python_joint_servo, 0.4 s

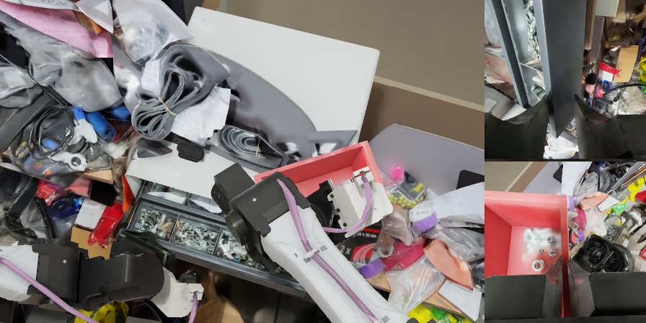R joints 52 95 82 -89 59 114, 268 -177 1350, 61 -62 -49, -76 -64 -15, 4. L joints -70 69 30 -18 -28 35, 177 113 1216, 61 -29 -73, -77 1 -64, 28. Camera -65 -126 2197, 40 13 -91, 30 -95 0
right.servo_j([0.913, 1.662, 1.430, -1.557, 1.037, 1.994])
right.gripper.move(0.004)
left.servo_j([-1.222, 1.198, 0.523, -0.313, -0.493, 0.615])
left.gripper.move(0.028)

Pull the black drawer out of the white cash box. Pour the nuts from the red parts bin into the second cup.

right.gripper.move(0.000)
left.servo_j([-1.492, 1.174, 0.536, -0.490, -0.648, 0.350])
left.gripper.move(0.000)
